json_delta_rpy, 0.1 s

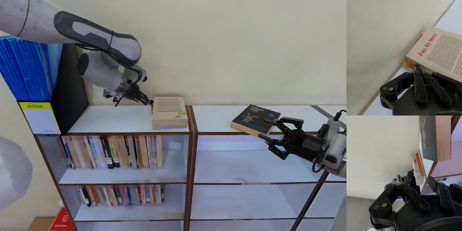R 390 -325 359, 71 70 3, -10 14 -98, 54. L 646 86 336, 53 -55 -65, -79 -59 -14, 0. Camera -135 0 715, 87 -2 -50, -2 -100 1

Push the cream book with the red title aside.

{"right": {"position": {"x": 4.4, "y": 11.0, "z": -2.0}, "rotation": {"roll": 1.4, "pitch": 1.3, "yaw": 0.8}}, "left": {"position": {"x": -0.5, "y": -4.0, "z": -0.1}, "rotation": {"roll": -0.5, "pitch": -0.3, "yaw": -0.6}}}
